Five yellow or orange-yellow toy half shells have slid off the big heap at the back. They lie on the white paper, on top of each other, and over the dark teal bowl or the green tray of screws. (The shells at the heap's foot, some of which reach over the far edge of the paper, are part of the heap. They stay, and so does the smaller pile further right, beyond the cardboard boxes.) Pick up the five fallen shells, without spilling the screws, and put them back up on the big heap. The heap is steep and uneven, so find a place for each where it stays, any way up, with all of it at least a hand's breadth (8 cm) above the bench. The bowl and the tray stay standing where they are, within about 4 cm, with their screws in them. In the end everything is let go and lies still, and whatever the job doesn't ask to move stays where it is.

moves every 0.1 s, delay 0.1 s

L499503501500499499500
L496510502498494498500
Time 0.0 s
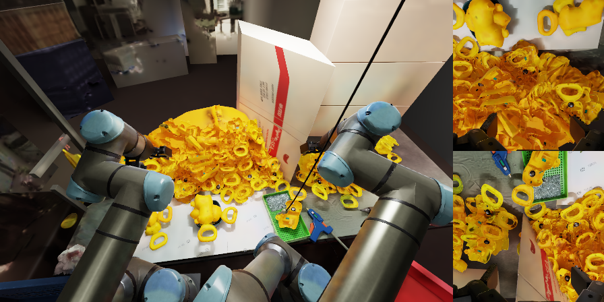C547 R579633370500587549400501498087 L430633368500587549400501498087

L492522505496488495500
L487534507494481493500
L482545507493476491500
L477553505492471490500
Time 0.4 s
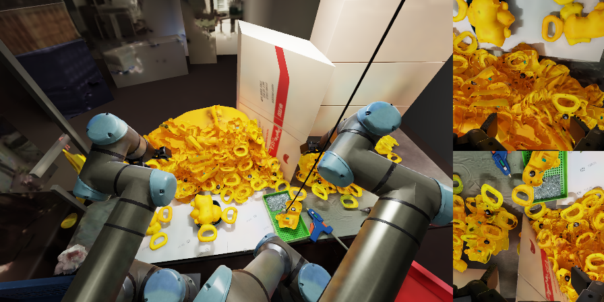C547 R579633370500587549400501498087 L426643370497590543403508478087

L473561502492466489500
L469566499491462488500
L467570493491460487500
L465572488490459487500
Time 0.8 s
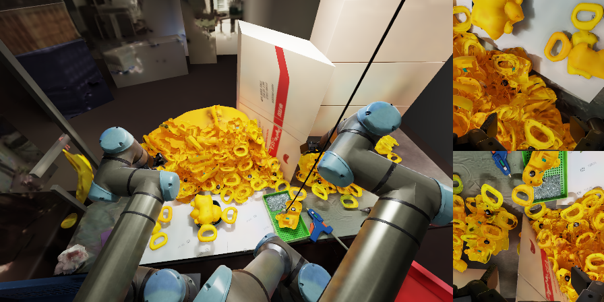C547 R579633370500587549400501498087 L415666370494595531425516436087

L466573481491458488500
L467571476490457489500
L470567471491458490500
L473561469491461491500
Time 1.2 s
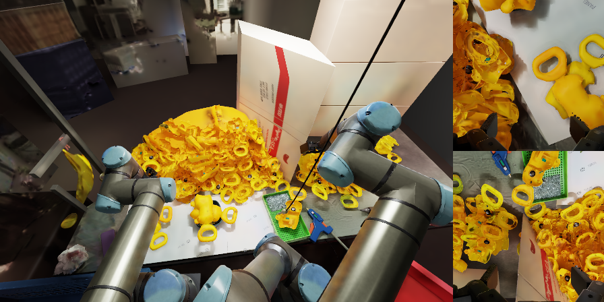C547 R579633370500587549400501498087 L403692362496599517471515405087

L478555468493465493500
L482547470493469494500
L487538473494474495500
L490528479496480496500
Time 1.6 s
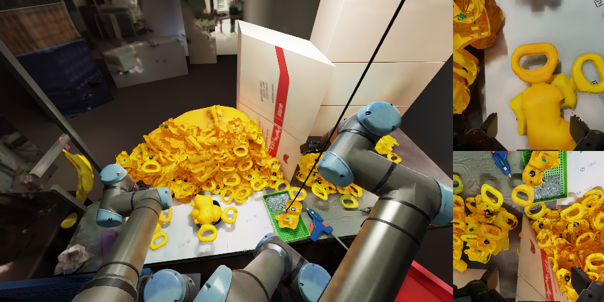C547 R579633370500587549400501498087 L396710350499600507512507401087

L495517486498488498500
L498508494499495499500
L500502499
hold
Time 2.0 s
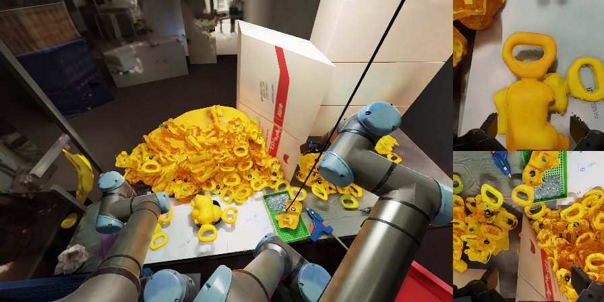C547 R579633370500587549400501498087 L395714347500600505522505403087

hold
hold
L498505502
L497511503
L496514503
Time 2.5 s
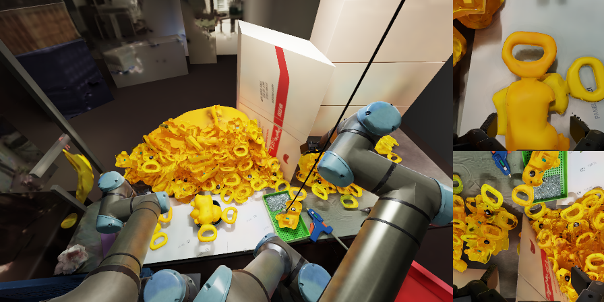C547 R579633370500587549400501498087 L394716348500600505522505403087

L498515501
L499515500
L500514500
L500513500
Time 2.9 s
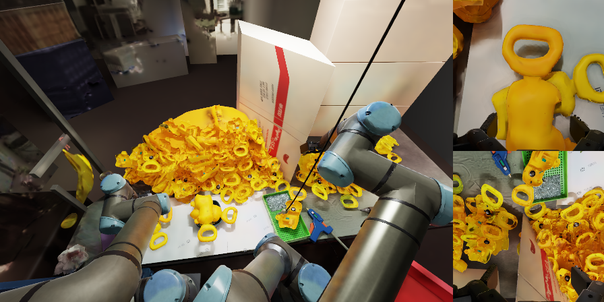C547 R579633370500587549400501498087 L394721348500600505522505403087

L500511500
L501510499
L501508499
L501507499
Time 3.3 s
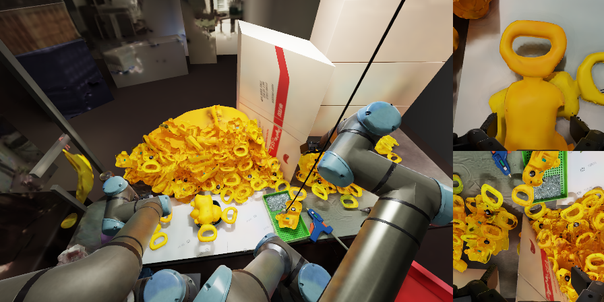C547 R579633370500587549400501498087 L394724348500600505522505403087

L500506500
L500504500
L500502500500500500460
L501501499500500500460
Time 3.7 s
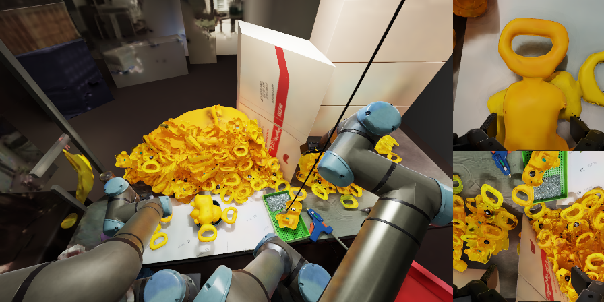C547 R579633370500587549400501498087 L394725349500600505522505403086

L501501499500500500460
L501499497500500500460
L500498498500500500460
L500494498500500500460
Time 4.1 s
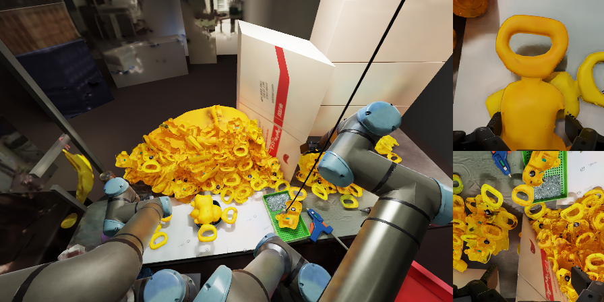C547 R579633370500587549400501498087 L394725348500600505522505403077

L500490500
L500485501
L500482501
L500485501
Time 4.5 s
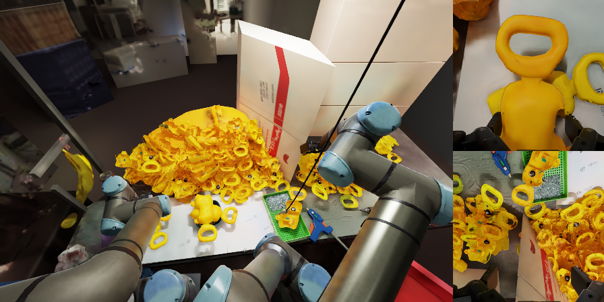C547 R579633370500587549400501498087 L394720348500600505522505403077

L500492500
L500497500
hold
hold
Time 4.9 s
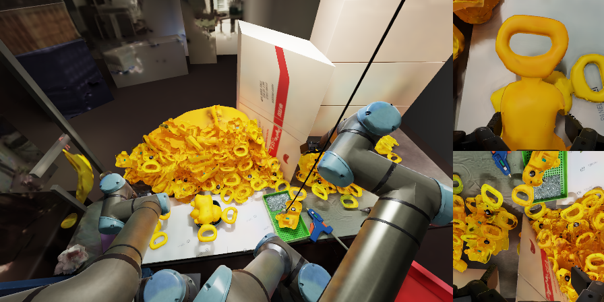C547 R579633370500587549400501498087 L394718348500600505522505403077

L500496504500502501490
L498486515500509502490
L496472529500518503490
L495459540499526503490
L495451545499530504490
L496446545499532505490
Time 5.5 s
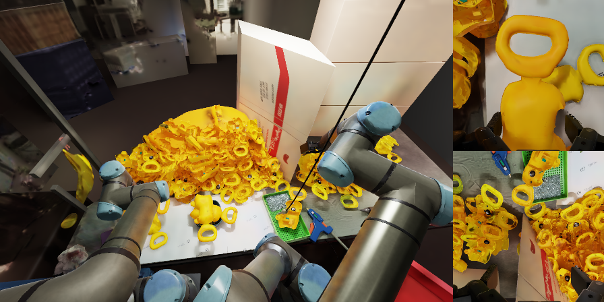C547 R579633370500587549400501498087 L392705361498600505494505400077

L497449540499530505490
L499457531498524504490
L500472520499516502490
L500487509499507501490
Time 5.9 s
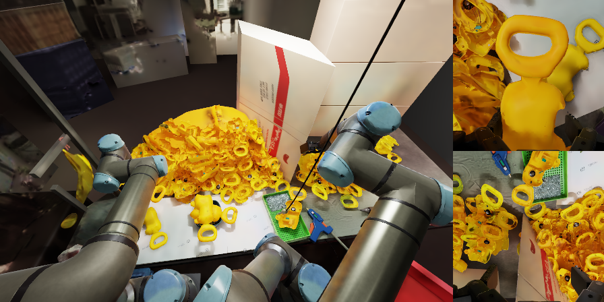C547 R579633370500587549400501498087 L391689373494600504463502407077

L500497502
hold
hold
hold
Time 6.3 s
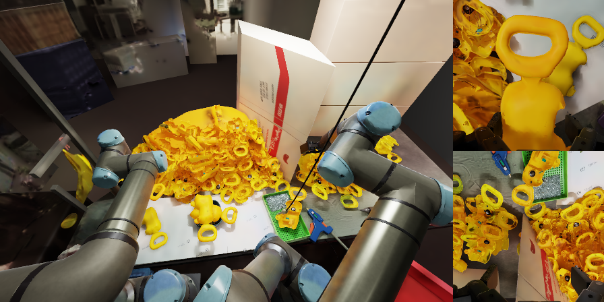C547 R579633370500587549400501498087 L391688373494600504461502408077

L500499506500503500490
L498494520500509501490
L496489539499518502490
L494486555498525504490
L494487565498530505490
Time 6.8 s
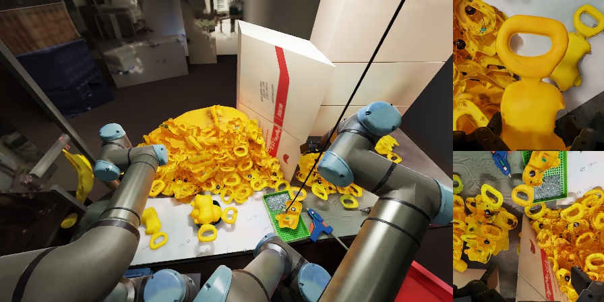C547 R579633370500587549400501498087 L390685385493600504445500416077

L494488568498531505490
L496492563497530504490
L497495552497524503490
L499498534498516502490
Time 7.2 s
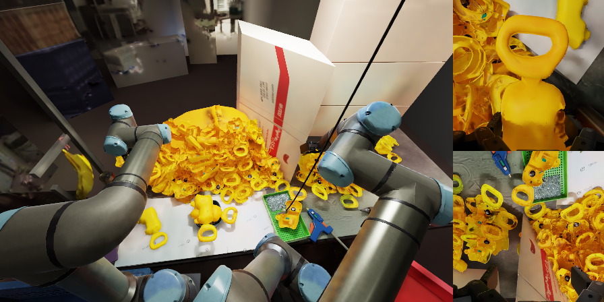C547 R579633370500587549400501498087 L388681408489599505419494442077

L499499515499507501490
L500500503
hold
hold
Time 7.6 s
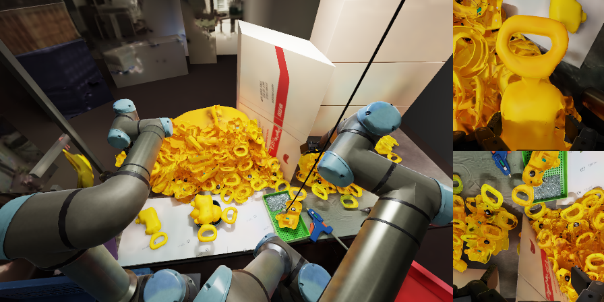C547 R579633370500587549400501498087 L388681411488599504415492447077

hold
L500507501
L500513501
L500512500
L500511499
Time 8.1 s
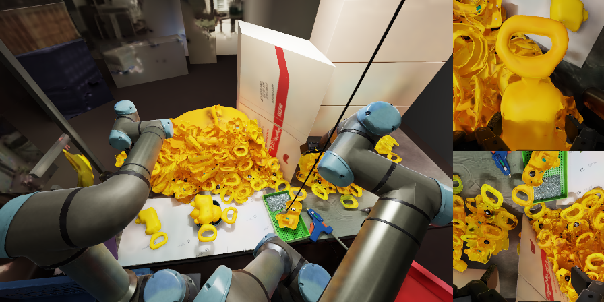C547 R579633370500587549400501498087 L388684412488599505415492447077

L500511500
L500513500
L500511499
L500508499
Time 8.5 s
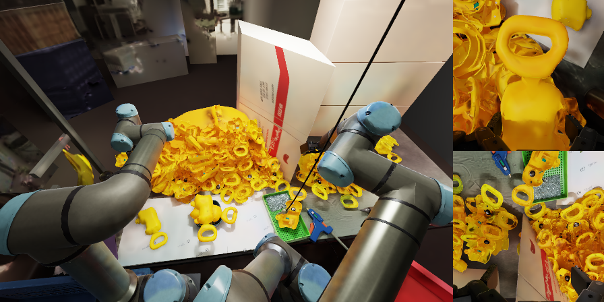C547 R579633370500587549400501498087 L388687412488599505415493447077

L500506499
L500504499500500500514
L500502499500500500510
L500502499500500500510
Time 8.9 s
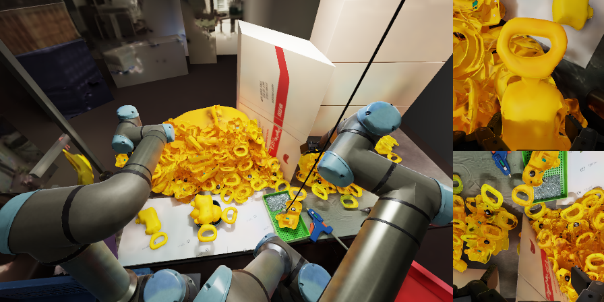C547 R579633370500587549400501498087 L388689412488599505415493447078

L500501499500500500508
L500497499
L501493499
L501488499
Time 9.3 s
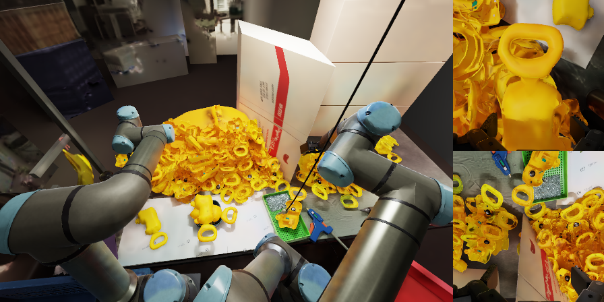C547 R579633370500587549400501498087 L388688412488599504415492447086

L502484500
L501485500
L502484500
L501484500
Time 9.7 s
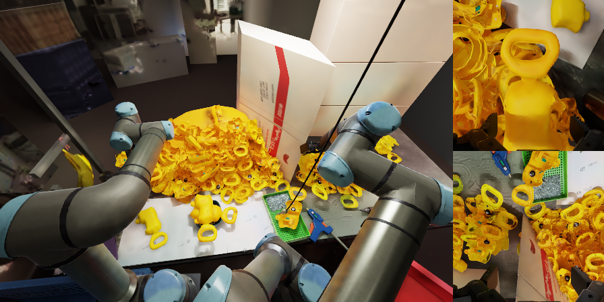C547 R579633370500587549400501498087 L388684411488599504415492447086

L501485500
L501486500
L502485500
L502488500
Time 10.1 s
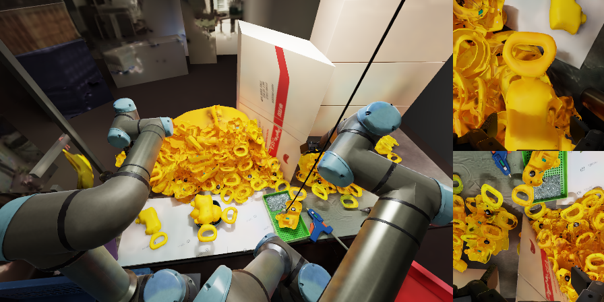C547 R579633370500587549400501498087 L389679411488599504415492447086

L501494500
hold
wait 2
L509500499500501500500
L533502493500503499500
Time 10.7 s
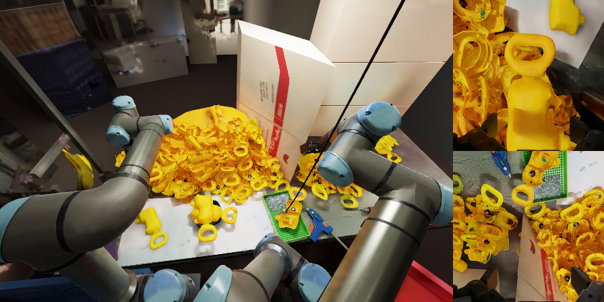C547 R579633370500587549400501498087 L390677411488599505415493448086

L566506483499506499500
L596510469499509498500
L613515453499512498500
L618521436499513497500
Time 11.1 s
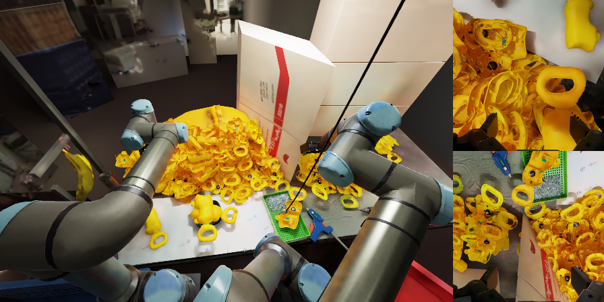C547 R579633370500587549400501498087 L420680402491599505410494456086

L611528422498514498500
L597533413497514498500
L578537410497514499500
L558538415498512499500
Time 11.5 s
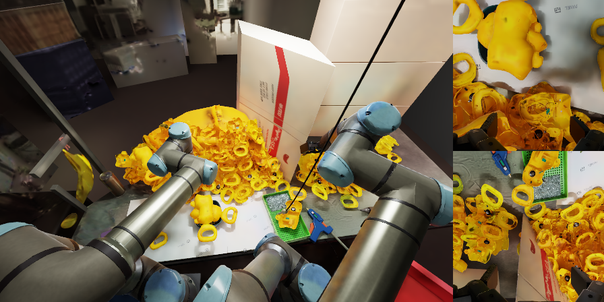C547 R579633370500587549400501498087 L457691372494600503404495473086

L540536426498511500500
L524529444499508500500
L513519465499505500500
L505509485
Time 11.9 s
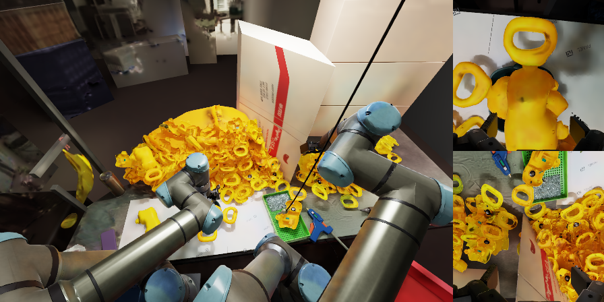C547 R579633370500587549400501498087 L468702351494600503401495484086

L501503496
hold
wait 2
L500507499498501500500
L500513499497501500500
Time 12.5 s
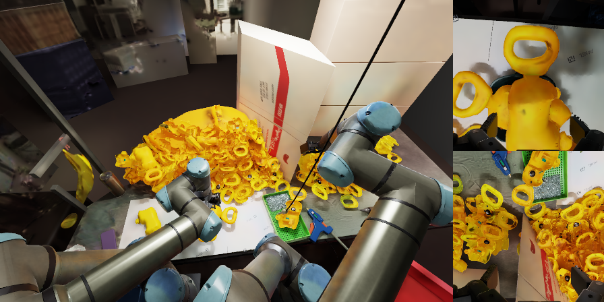C547 R579633370500587549400501498087 L469703350495600502401495485086

L500514499496501500500
L500513499
L499513500
L499513500
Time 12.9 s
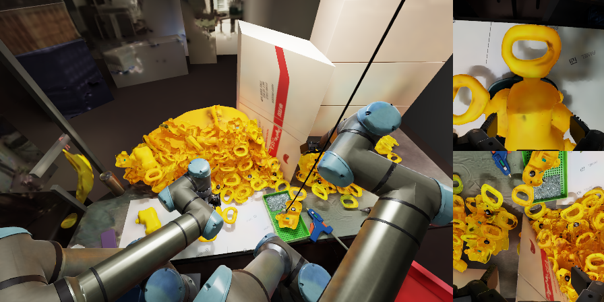C547 R579633370500587549400501498087 L469708349495600499401495486086

L499512500
L500511499
L500509499
L500508500
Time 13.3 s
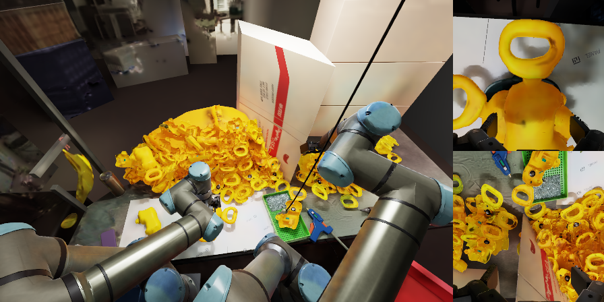C547 R579633370500587549400501498087 L468712349495600499401495486086

L499507500
L499506500
L499503500
L500501500500500500460
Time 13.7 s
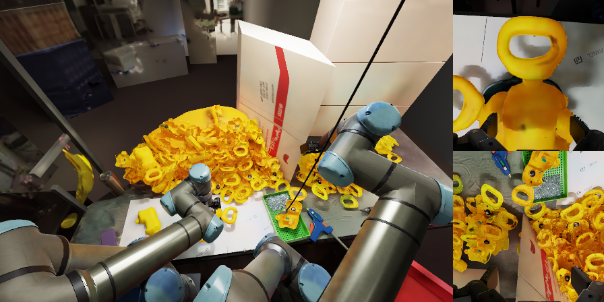C547 R579633370500587549400501498087 L468714349495600499401495486086

L500501500500500500460
L500501499500500500460
L499498499500500500460
L500497500500500500460
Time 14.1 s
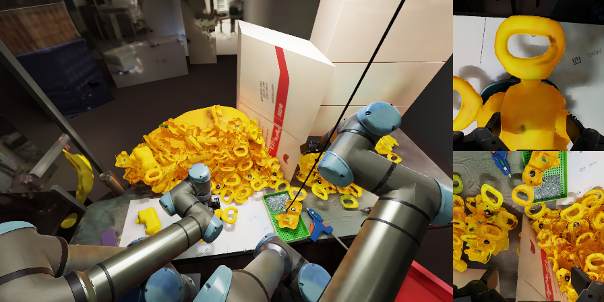C547 R579633370500587549400501498087 L468714349495600499401495486080

L499493499500500500460
L500488501
L501485501
L501482501
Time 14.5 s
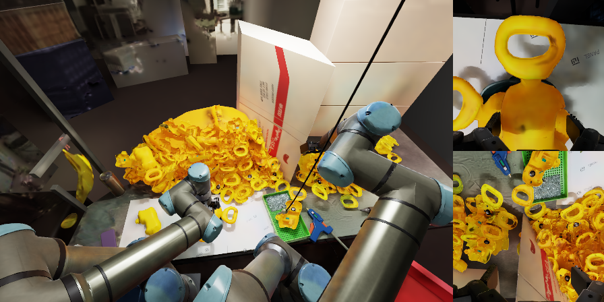C547 R579633370500587549400501498087 L468711349495600499401495486080

L501486501
L501491501
L501497501
hold
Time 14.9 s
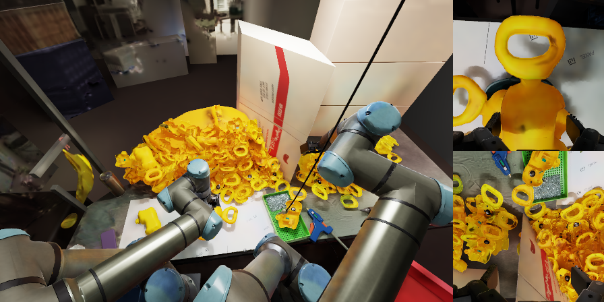C547 R579633370500587549400501498087 L468707349495600499401495486080

hold
L503491507501502500490
L511472524502506499490
L519446545503511498490
L523428561504515498490
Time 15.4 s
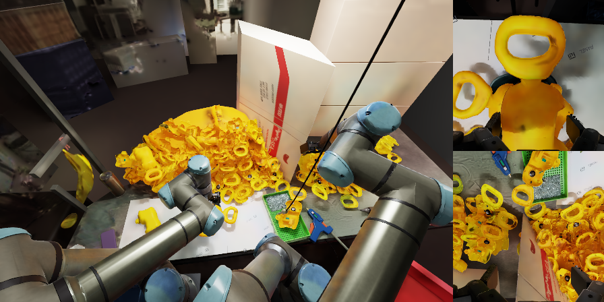C547 R579633370500587549400501498087 L471699356496600501400496492080

L520422565505516498490
L514431557505514499490
L508453539504509499490
L503479518502504500490
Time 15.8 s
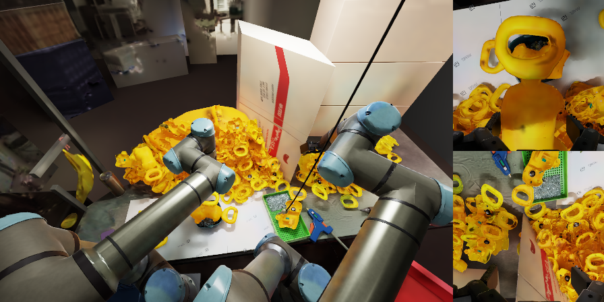C547 R579633370500587549400501498087 L477673377498600508400498509080

L500495505
hold
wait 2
L502498503
L506493511
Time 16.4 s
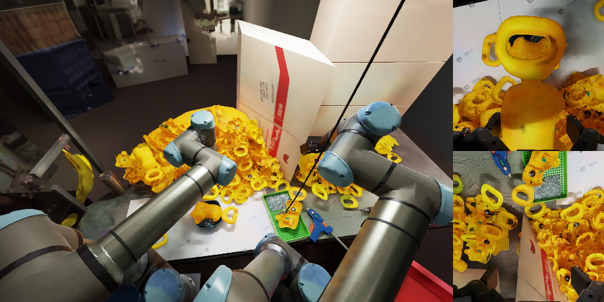C547 R579633370500587549400501498087 L477672378499600508401498510080

L512486523500501500490
L518479536500502500490
L523475548501503500490
L527473557501503500490
